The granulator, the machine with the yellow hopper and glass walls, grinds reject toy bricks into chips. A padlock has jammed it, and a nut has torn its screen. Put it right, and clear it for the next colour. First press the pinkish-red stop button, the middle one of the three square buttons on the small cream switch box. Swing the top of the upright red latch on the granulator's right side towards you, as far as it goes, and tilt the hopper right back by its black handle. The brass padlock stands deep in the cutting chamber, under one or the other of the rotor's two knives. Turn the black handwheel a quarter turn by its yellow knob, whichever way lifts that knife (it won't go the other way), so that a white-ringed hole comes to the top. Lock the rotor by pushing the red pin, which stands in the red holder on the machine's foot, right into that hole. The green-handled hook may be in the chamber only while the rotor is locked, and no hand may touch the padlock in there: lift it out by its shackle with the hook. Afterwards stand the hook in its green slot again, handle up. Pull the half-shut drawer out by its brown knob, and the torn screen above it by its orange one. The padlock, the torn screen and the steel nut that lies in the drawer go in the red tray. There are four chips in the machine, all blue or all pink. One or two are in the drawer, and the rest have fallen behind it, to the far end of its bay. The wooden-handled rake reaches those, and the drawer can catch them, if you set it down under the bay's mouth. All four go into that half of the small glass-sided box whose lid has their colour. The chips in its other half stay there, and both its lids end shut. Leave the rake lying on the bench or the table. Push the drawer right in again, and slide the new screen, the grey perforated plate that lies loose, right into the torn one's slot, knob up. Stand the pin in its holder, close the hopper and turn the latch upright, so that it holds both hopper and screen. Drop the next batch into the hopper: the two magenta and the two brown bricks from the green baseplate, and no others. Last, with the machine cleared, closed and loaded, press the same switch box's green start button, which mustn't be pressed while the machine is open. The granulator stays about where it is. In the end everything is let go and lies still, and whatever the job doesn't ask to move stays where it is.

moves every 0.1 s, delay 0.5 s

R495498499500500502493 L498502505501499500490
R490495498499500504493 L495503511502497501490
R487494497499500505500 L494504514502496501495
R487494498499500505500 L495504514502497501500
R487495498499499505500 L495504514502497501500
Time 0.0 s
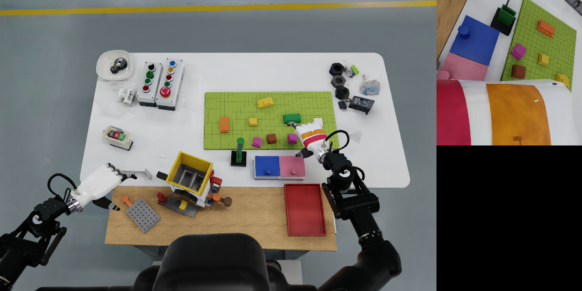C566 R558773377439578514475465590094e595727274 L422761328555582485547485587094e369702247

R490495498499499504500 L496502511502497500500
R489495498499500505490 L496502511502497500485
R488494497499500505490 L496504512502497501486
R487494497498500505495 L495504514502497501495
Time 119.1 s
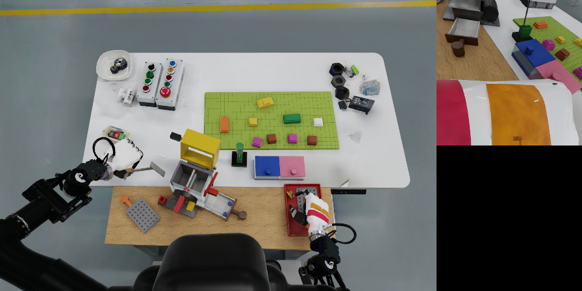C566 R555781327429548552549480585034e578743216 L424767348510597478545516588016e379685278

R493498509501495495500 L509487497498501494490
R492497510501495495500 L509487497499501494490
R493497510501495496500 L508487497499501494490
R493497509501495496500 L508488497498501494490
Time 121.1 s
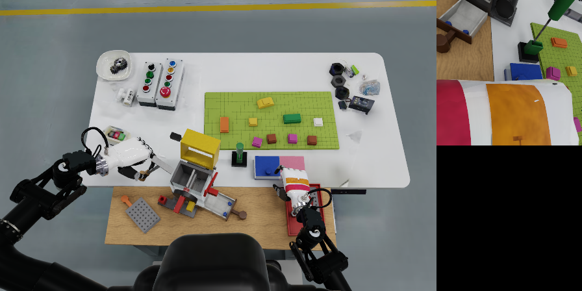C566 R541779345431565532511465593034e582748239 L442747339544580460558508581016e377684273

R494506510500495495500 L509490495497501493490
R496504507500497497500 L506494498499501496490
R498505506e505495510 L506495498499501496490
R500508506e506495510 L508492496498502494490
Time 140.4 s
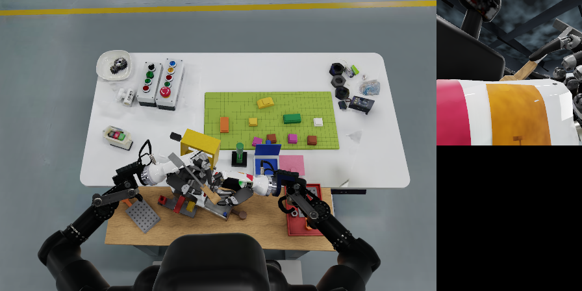C566 R493720311453435441430486571025e585736276 L486712317559480422570465563029e392733281

L489510505501496504500
L488510505501496504500e497505491
L488510505501496505500e498506490
L489512505500496505500
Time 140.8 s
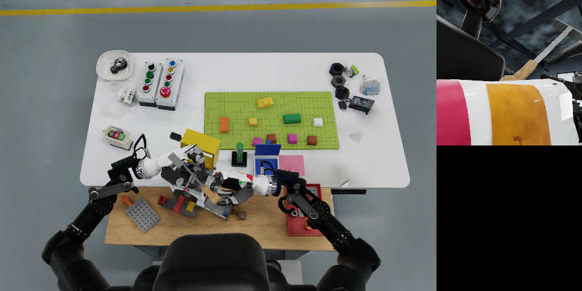C566 R493720311453435441430486571025e586735276 L482713321560481423570465563029e393735281

R502502499501500499490 L489512504500496505506
R504504498502501497490 L489512503501496505506
R505506497503501496490 L489512502502495506500
R505506497503501496490 L489511501502495506500e495504488
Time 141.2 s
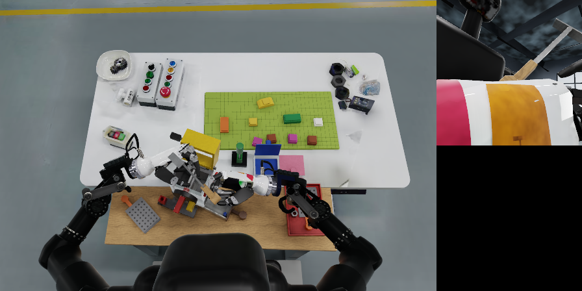C566 R493720311453435441430486570025e586734277 L478716323565486425568468565029e392735279

R505506498503501496490 L488512501501495506500e497505487
R504505498502500497490 L492511500500497504500
R505506498502500496490 L492510500500497505505
R506507496503501495490 L490510501501496505505
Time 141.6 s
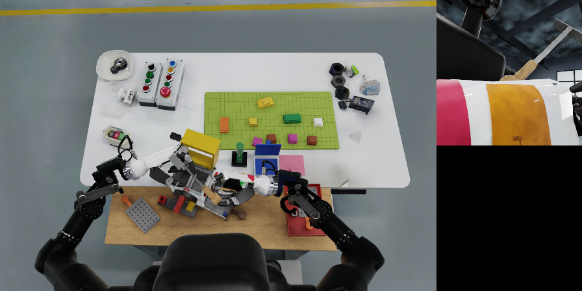C566 R494721311451437440430487571025e588733277 L475721325570492429567472569031e389735276

R507509496504501494490 L489512501501495506500
R507509496504501494490e511489498 L489512501501496506500
R507509496504501494490e511488498 L489512501501496506500e496500489
R506507496503500495490 L490509501501496505500e498502490
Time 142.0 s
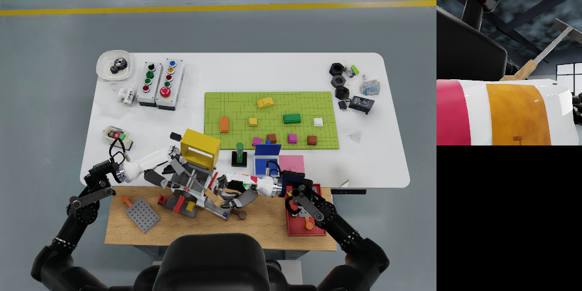C566 R495723310447442438430488571025e590732275 L471725325574499432565475572032e387735272

R506507497503500495490 L492511500500496505500
R507508496504500494490 L491512500501496506500
R507509496504501494490 L489512501501496506500
R507509496504501495490 L488511501501496506500
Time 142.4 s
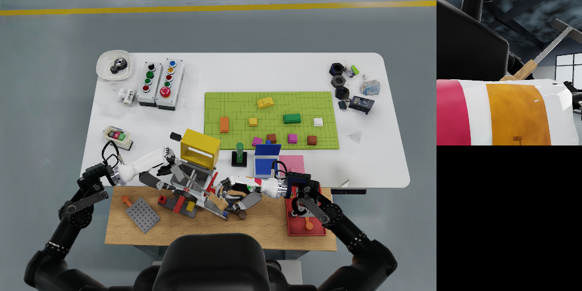C566 R498727308442449436431490571025e593729274 L467729326577506437563478575033e385734269

R507509496504501495490 L489511501501495506500
R506507497503501495490 L490510501501496505500
R506507497503500495490 L490511500501496505506
R507508496504500495490 L490511501502496506506
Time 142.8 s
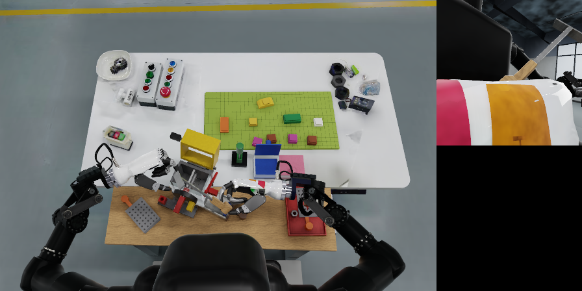C566 R500730307438457434430492571025e596726273 L463733327580513441560482578033e383733265

R507508496504500495490 L489512501501496506505
R507509496504500494490 L489512501501496506500
R507509497504500494490 L489512501501495506500
R506508497504501495490 L490510501501496505500
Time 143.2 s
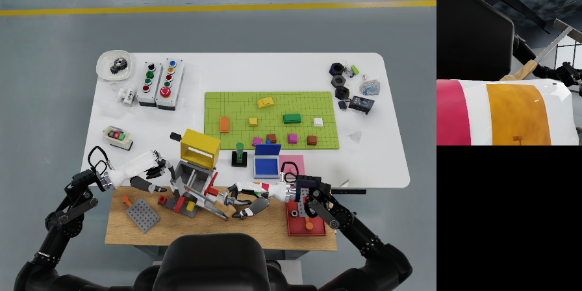C566 R503733306435465433430494571025e599724271 L459737327582520446557484581034e381731262

R506508497504501495490 L490511500501496505500
R507508496504500495490 L490511501501496506500
R507509497504500495490 L490513500501496506500
R507508497504500495490 L490512501501496506500e498499491
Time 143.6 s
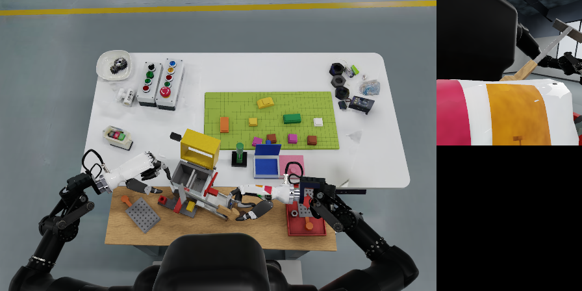C566 R505737304432474431430495571025e601721269 L455741328583528451553487583036e379730259

R507508496504501495490 L489512500501496506500
R506507497503501495490 L491510500501496505500
R507508496503500495490 L491511500501496505506
R507508497504500495490 L491511500501496506506
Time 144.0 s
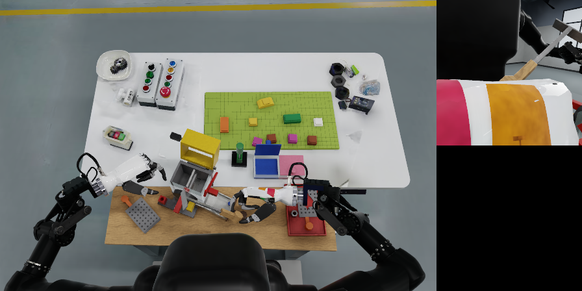C566 R508740303430483430430496571025e603719267 L452746329583535457550489586036e377728256

R507508497504501495490 L490512500501496506500
R507508497504501494490 L490512500501496506500
R507509496504501494490 L489512500501496506500
R506507497504500495490 L491510500501496505500
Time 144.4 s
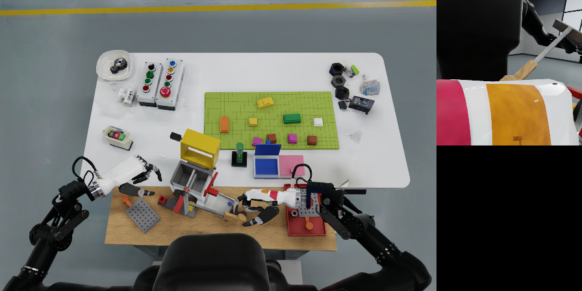C566 R510743302429492430430498571025e605717265 L448750329582542462546491589037e376727253

R506507497503500495490 L491510500501496505500
R506507498503501495490 L490511500501496505500
R507508497504501495490 L490512500501496506500
R507508497504501495490 L490512500501496506500
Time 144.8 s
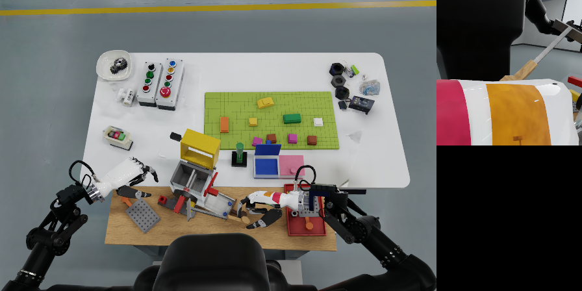C566 R513747301428501431431499572025e607714263 L444754330581549467541492591039e375726251

R507508497504501494490 L490511500501496506500
R506507498503501495490 L491510500501497505500
R505507498503501496490 L491510500501497505500
R505508499504502495490 L490511500501496505500
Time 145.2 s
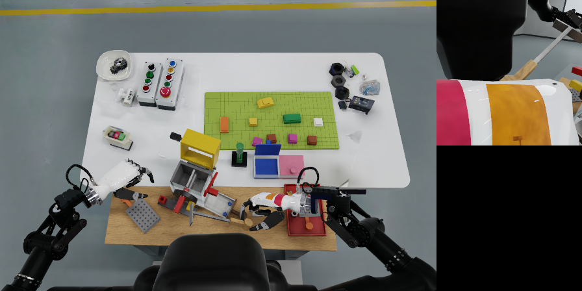C566 R515750300428510432431501573025e608712261 L440759330579556473537493593039e375724248

R506508498504502494490 L490511500501496505500
R506507498503501495490 L490511500501496506500
R506507498503501495490 L490511500501496506500
R505507499503502495490 L490510500501496505500
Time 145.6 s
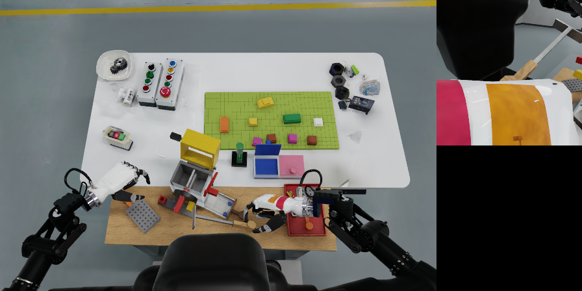C566 R518753299428519433432502574025e610709259 L437763331575562478533494594039e374723246

R505507499503502495490 L490511500501496505500
R505508500503502495490 L490511500501496505500
R505508500503502495490 L491511499501496505500
R504507500503502495490 L491511499501496505500
